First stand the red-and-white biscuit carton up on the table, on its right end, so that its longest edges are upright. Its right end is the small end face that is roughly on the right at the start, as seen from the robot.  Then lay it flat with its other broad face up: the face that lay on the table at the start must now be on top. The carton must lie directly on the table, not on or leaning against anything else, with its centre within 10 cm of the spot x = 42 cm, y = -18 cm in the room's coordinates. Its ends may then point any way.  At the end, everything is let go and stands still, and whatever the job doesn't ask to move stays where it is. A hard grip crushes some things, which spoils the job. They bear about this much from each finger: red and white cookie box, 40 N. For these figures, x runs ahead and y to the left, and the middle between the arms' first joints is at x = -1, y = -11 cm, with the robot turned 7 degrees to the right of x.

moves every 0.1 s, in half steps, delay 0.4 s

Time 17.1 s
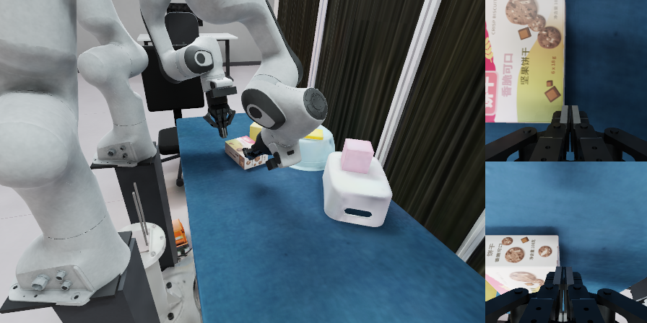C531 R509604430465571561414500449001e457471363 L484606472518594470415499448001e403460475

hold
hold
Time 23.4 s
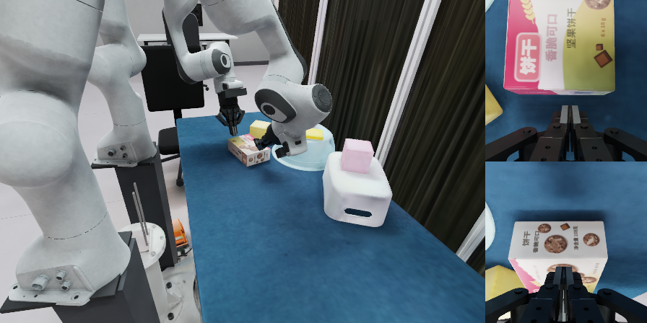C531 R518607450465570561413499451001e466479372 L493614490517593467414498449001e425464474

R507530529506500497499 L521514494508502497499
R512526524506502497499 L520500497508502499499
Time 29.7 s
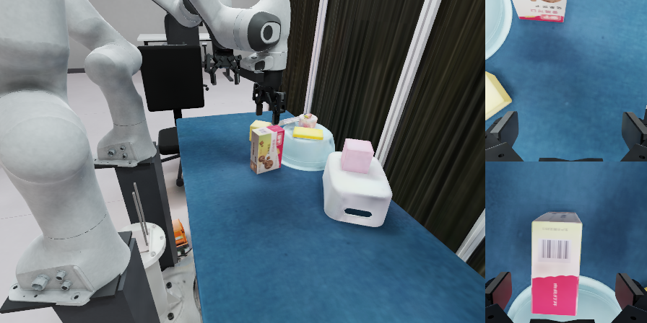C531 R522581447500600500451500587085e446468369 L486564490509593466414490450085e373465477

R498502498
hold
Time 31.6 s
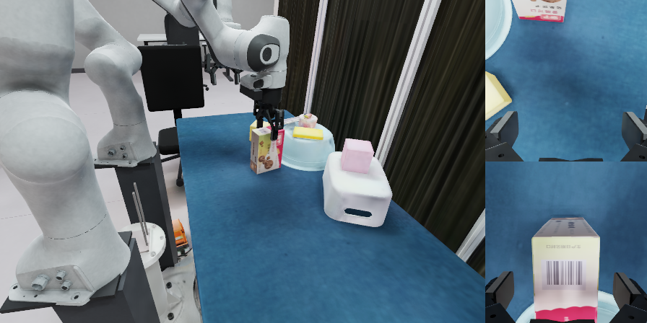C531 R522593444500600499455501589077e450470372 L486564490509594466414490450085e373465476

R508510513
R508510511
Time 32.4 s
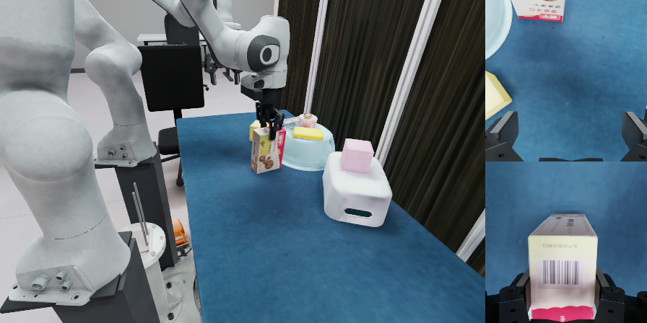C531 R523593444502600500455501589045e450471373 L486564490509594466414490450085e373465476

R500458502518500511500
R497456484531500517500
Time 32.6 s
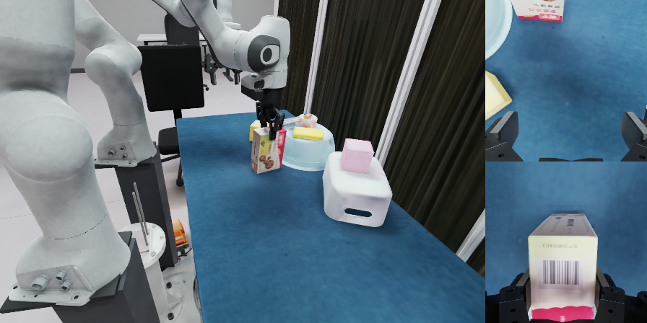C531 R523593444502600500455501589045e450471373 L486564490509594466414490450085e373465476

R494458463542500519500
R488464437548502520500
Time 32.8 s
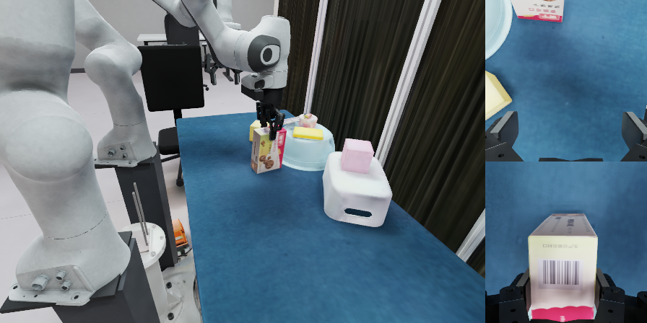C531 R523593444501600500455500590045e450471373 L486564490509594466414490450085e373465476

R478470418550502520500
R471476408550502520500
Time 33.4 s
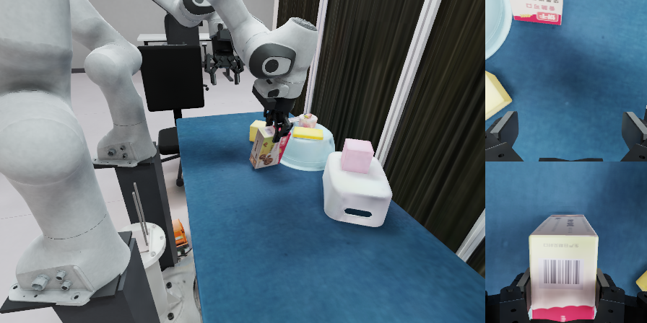C531 R526591440488596525460472587045e451469368 L486564490509594466414490450085e373465476

R460492417554500521500
R463498425556500521500
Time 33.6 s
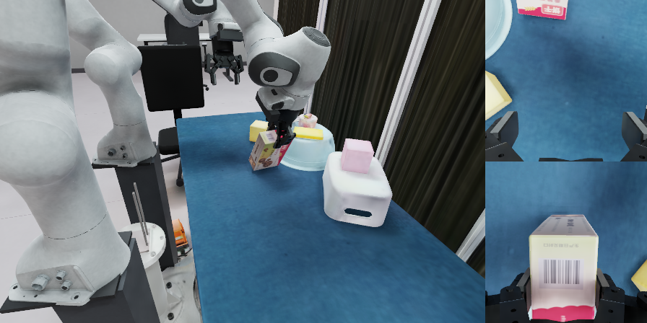C531 R526592432483590540464457583045e451468363 L486564490509594466414490450085e373465476

R467506435556500521500
R472524452554500519500
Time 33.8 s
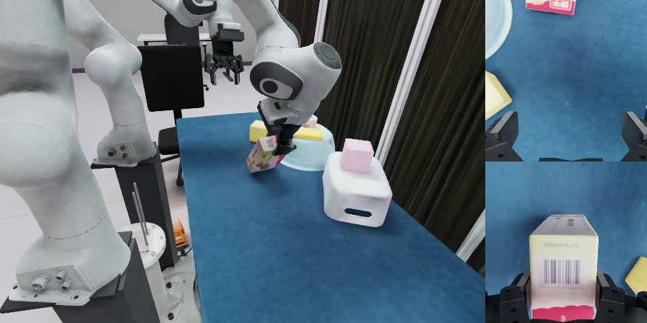C531 R524594424479583551468445577045e452468360 L486564490509594466414490450085e373465476

R478538465550498518500
R481538485543498515500
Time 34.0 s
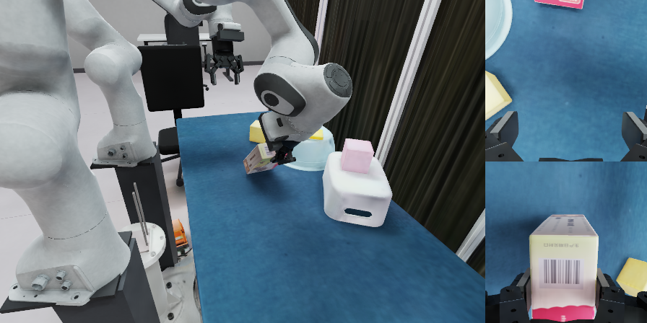C531 R523595417475575561472434570045e454468357 L486564490509594466414490450085e373465476

R490530502536498512500
R496508513528496508500
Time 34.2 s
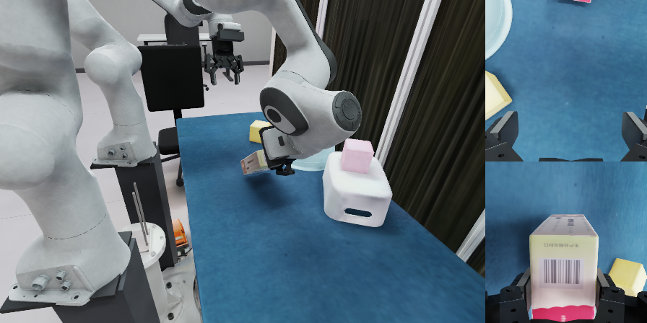C531 R521597411472566570476425561045e457469355 L486564490509594466414490450085e373465476

R499492518519496505500
R497482519512496502500
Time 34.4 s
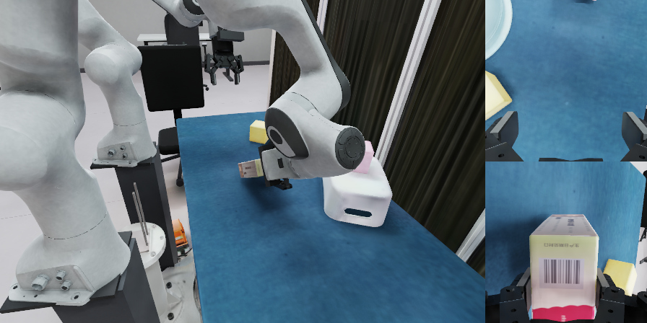C531 R520601407470557577480418553045e463472354 L486564490509594466414490450085e373465476

R495480519510496500500
R493478519508498501500
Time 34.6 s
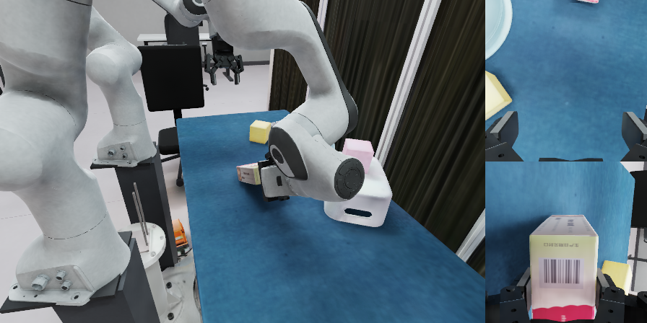C531 R519605406469552580482414548045e468475353 L486564490509594466414490450085e373465476

R493478517508498501500
R492480515508498501500
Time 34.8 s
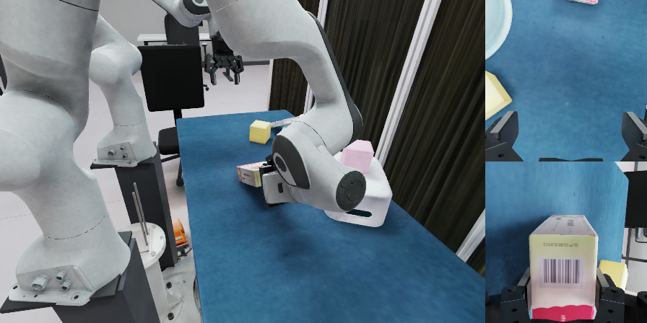C531 R519606405469548582483412545045e471478353 L486564490509594466414490450085e373465476

R495482509506498501500
R498486502
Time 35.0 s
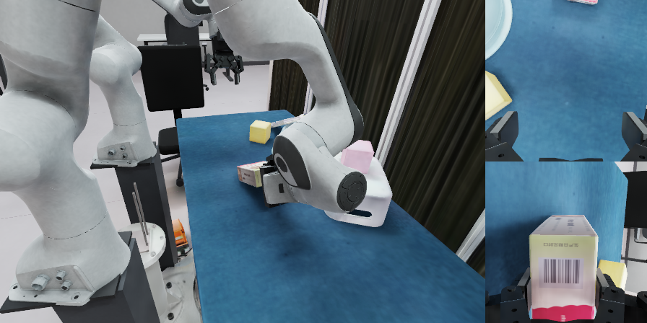C531 R520606406468547582483412544045e471478353 L486564490509594466414490450085e373465476

R500490498
R499492496
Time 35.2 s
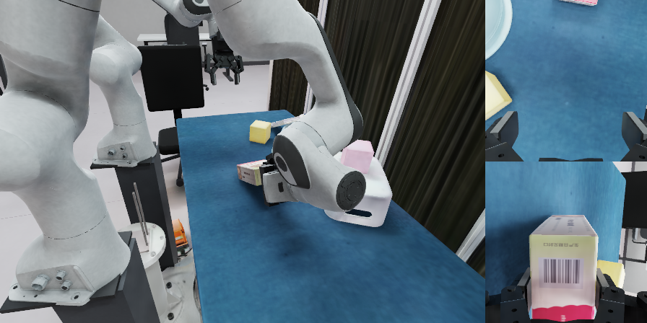C531 R519606407468546583483411543045e471478353 L486564490509594466414490450085e373465476

R499494496
R498496498
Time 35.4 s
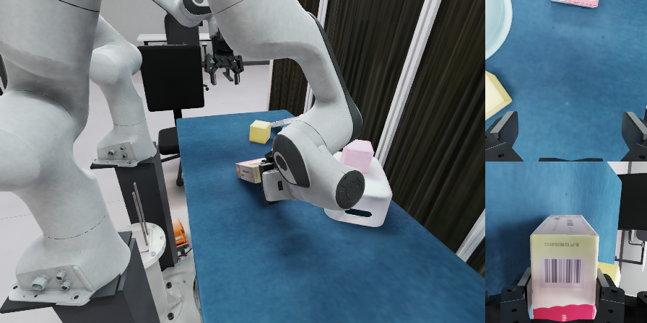C531 R519605408467545583483411542045e471478354 L486564490509594466414490450085e373465476

R498496500
R496496501
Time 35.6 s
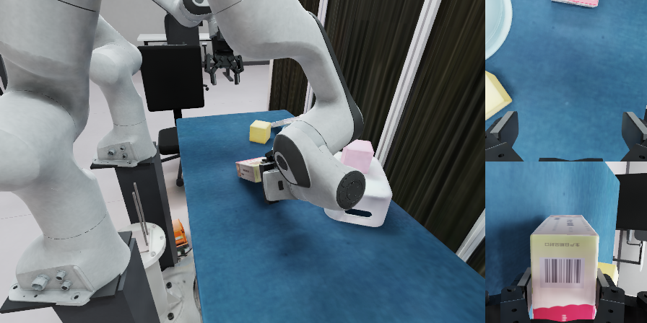C531 R519604408467544584483410541045e471478353 L486564490509594466414490450085e373465476

R496496501
hold
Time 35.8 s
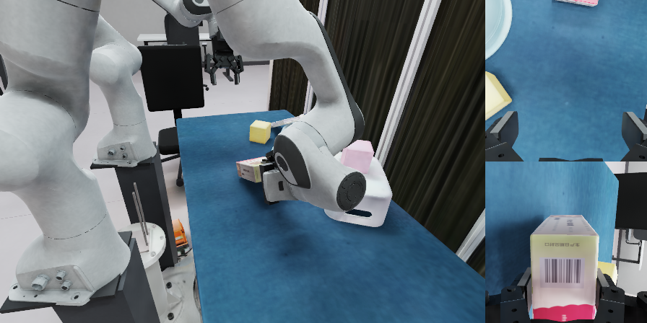C531 R519604408467544584484410541045e471478353 L486565490509594466414490450085e373465476

hold
R496500499
R496502499
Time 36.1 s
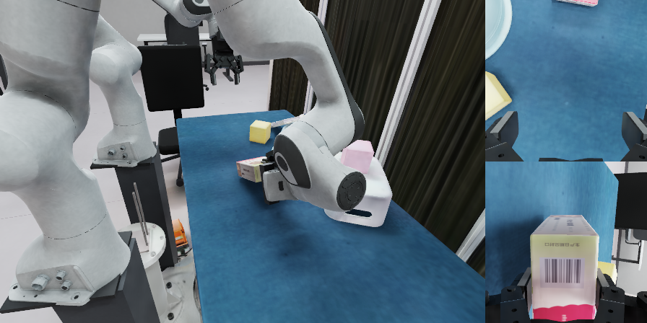C531 R519604408467544584483410540045e471478353 L486565490509594466414490450085e373465476

R496502499
R496502499
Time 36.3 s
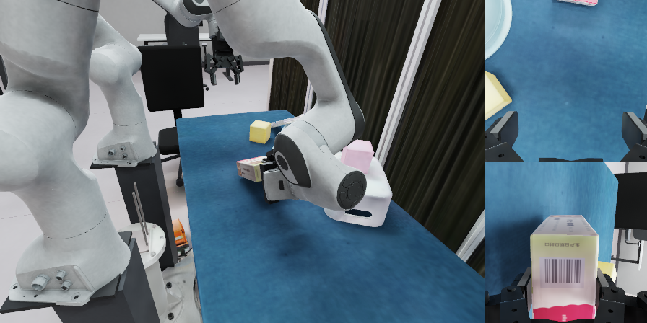C531 R519604408467544584483410540045e471478353 L486565490509594466414490450085e373465476

hold
hold
hold
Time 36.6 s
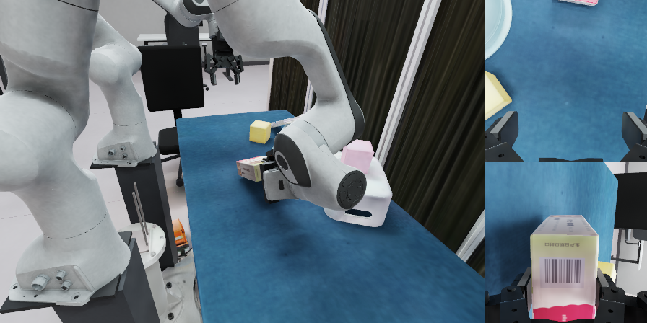C531 R519604408467544584483410540045e471478353 L486565490509594466414490450085e373465476

hold
hold
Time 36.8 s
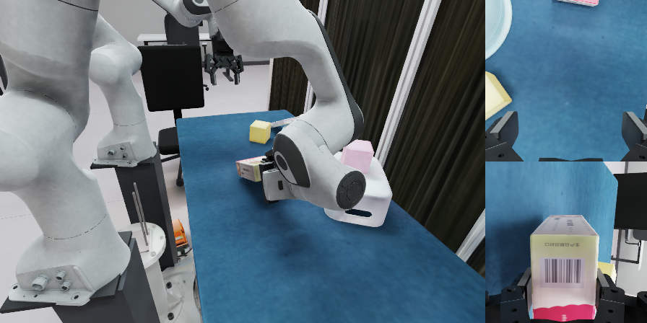C531 R519604408467544584483410540045e471478353 L486565490509594466414490450085e373465476

R502506498498500500540
R502510498498500500540
R503528493498500500536
R506548487498500500528
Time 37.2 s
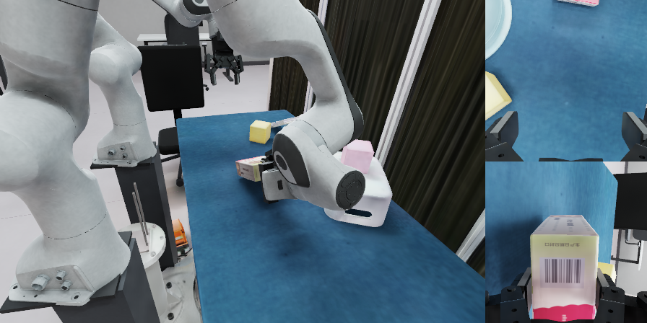C531 R519604408467544584483410540045e471478353 L486565490509594466414490450085e373465476

R509560480498500500519
R511568478500500500511
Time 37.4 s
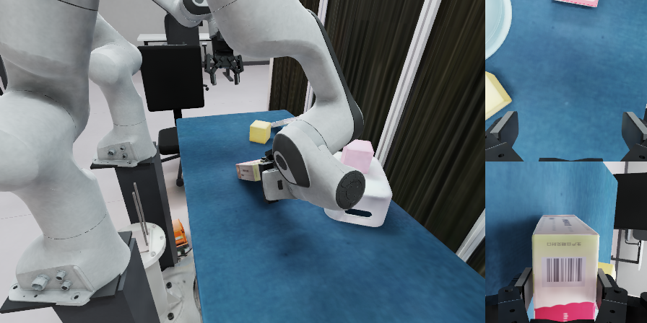C531 R519604408467544584483410540053e471478353 L486565490509594466414490450085e373465476

R519556466
R528542459
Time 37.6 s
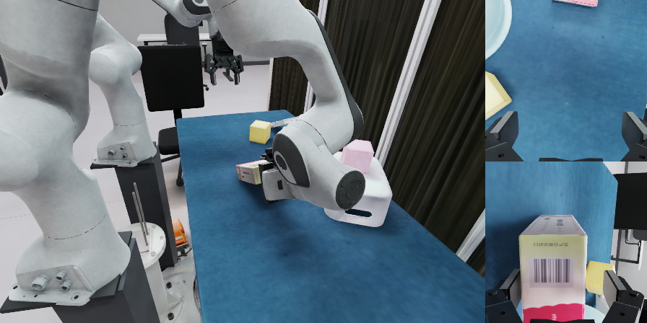C531 R519604408467544584483410540070e471478353 L486565490509594466414490450085e373465476

R538528445
R540516435
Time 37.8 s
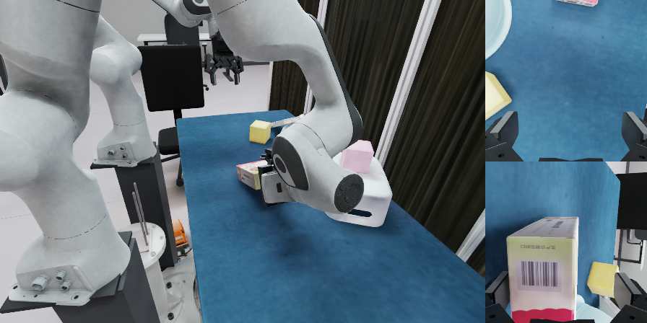C531 R518606407467544584484410541084e472479353 L486565490509594466414490450085e373465476

R537490431497494496500
R535470429491494495500
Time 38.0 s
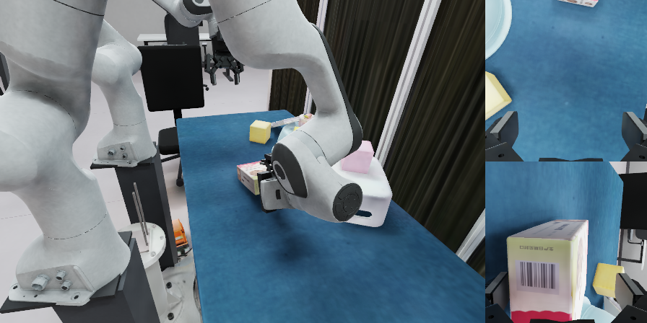C531 R518609405468544584485410541085e474480352 L486565490509594466414490450085e373465476

R529434441481494493500
R523398454472496490500
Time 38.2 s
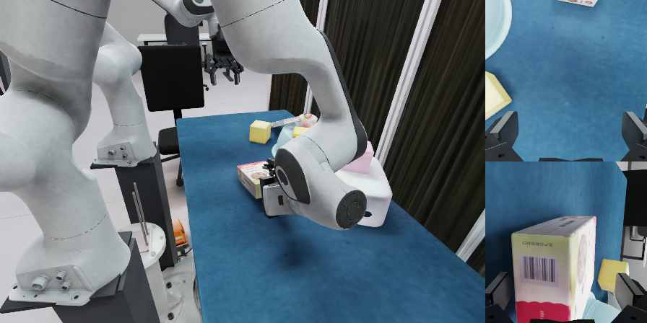C531 R520610401469545584484411542085e475481351 L486565490509594466414490450085e373465476

R513368469465496487500
R505356481459498486500
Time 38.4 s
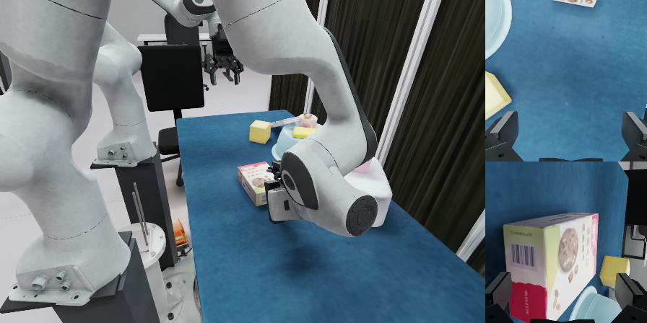C531 R523609396469546583483411543085e475481350 L486565490509594466414490450085e373465476

R492398491468500489500
R487444496479502493500
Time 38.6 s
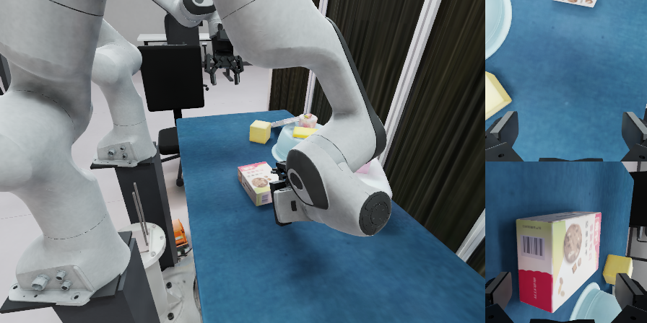C531 R525606392470550581481413546085e472479349 L486565490509594466414490450085e373465476

R485490494488502498500
R488520488492500501500
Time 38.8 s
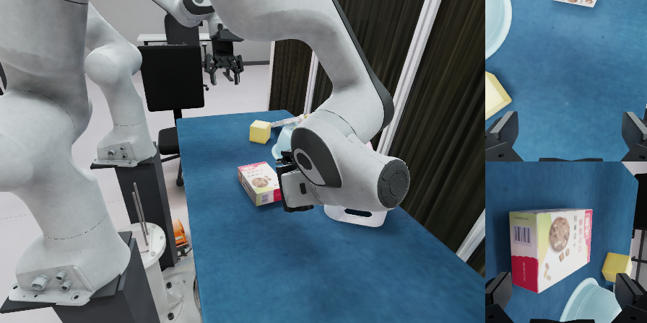C531 R527599390470554579479416550085e468475348 L486565490509594466414490450085e373465476

R494528487492500501500
R498526490494498501500
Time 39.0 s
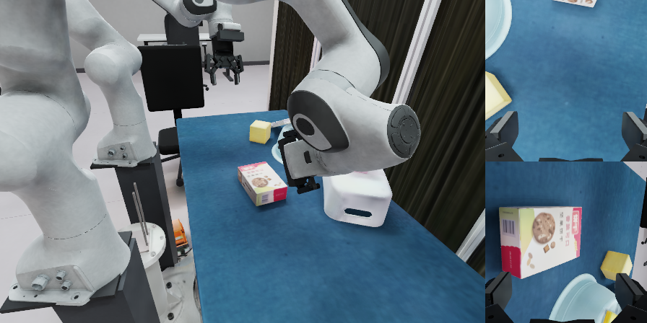C531 R528585390472563573475422557085e456468348 L486565490509594466414490450085e373465476

R503518493
R506512499
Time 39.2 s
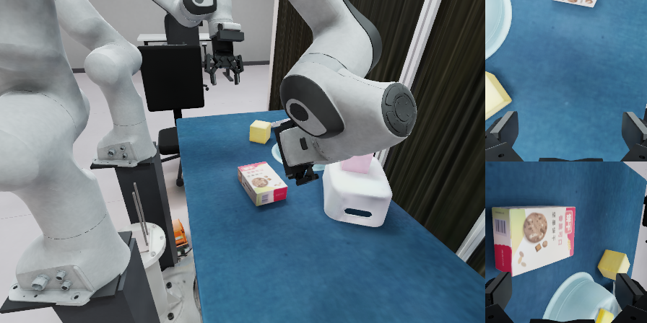C531 R527583390473564572475423559085e451466347 L486565490509594466414490450085e373465476

R506506501
R508502501
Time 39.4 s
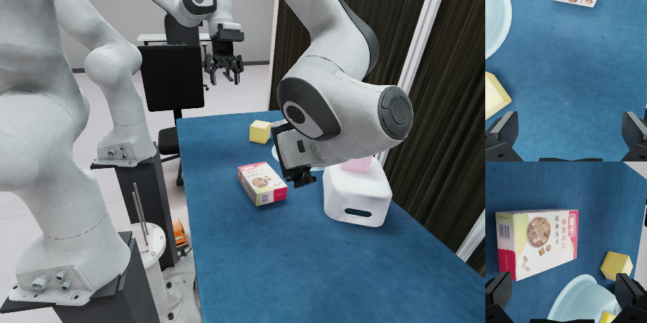C531 R526584389473565571475424560085e451466347 L486565490509594466414490450085e373465476

R508498501
R508498499
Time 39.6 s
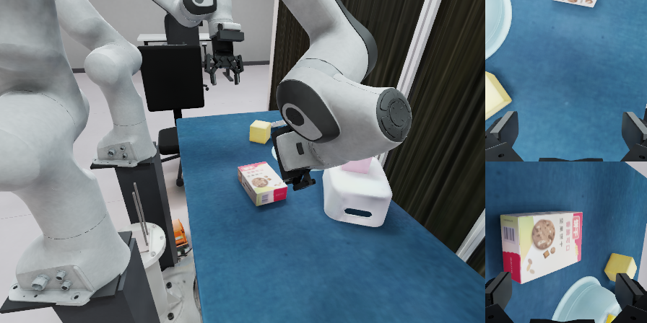C531 R526585388473565571475424561085e452466347 L486565490509594466414490450085e373465476

R504498499
hold
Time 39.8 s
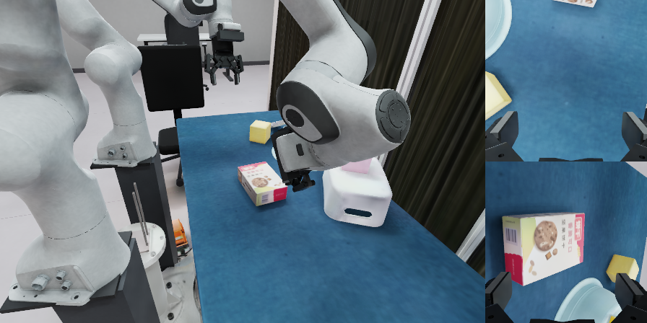C531 R526586388473566570475425561085e452466348 L486565490509594466414490450085e373465476

hold
hold
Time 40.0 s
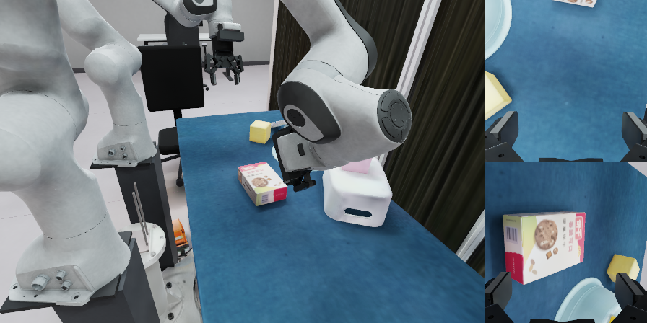C531 R526586388473566570475425561085e453466348 L486565490509594466414490450085e373465476

hold
hold
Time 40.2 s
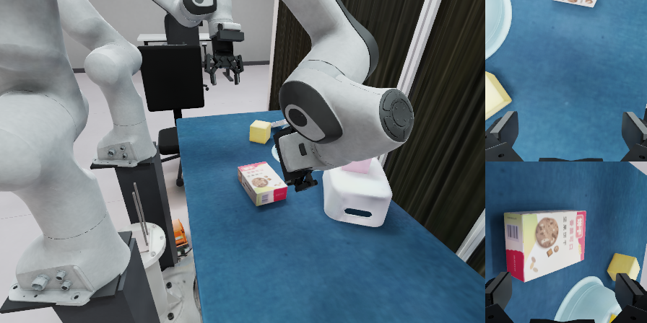C531 R527586388473566570475425561085e453467348 L486565490509594466414490450085e373465476

hold
hold
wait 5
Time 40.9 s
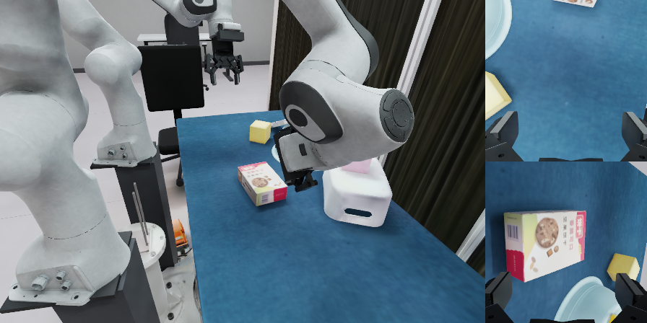C531 R527586388473566570475425561085e453467348 L486565490509594466414490450085e373465476

hold
hold
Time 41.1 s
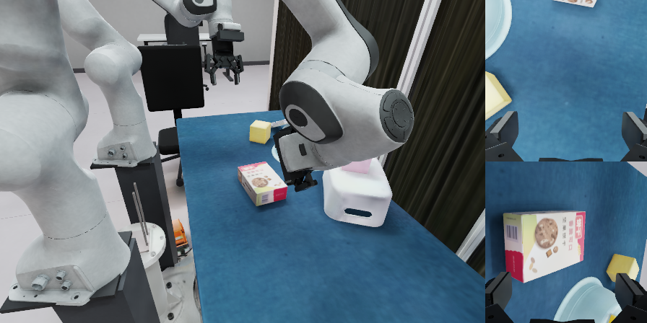C531 R527586389472566570475425561085e453467348 L486565490509594466414490450085e373465476

hold
hold
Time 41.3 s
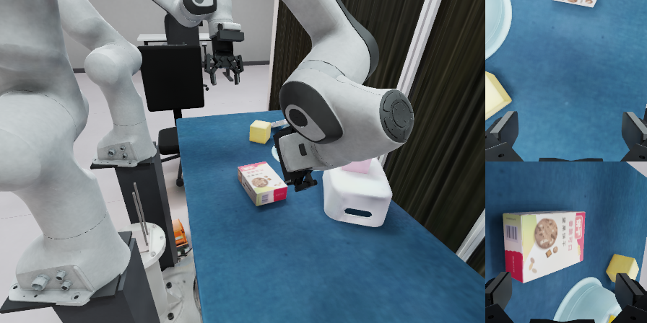C531 R527586389472566570475425561085e453467348 L486565490509594466414490450085e373465476

hold
hold
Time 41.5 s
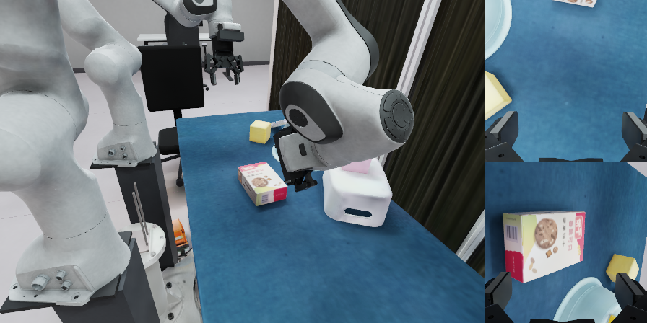C531 R527586388472566570475425561085e453467348 L486565490509594466414490450085e373465476

done
